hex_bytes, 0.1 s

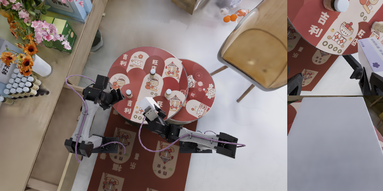R 41 1080 194, -36 50 79, 73 -38 57, 55. L -153 1019 229, 42 91 5, 83 -41 38, 82. Camera 1262, 0 97 25, 100 0 0

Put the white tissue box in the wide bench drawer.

800800800800800800D6279D88983F7B579079601C
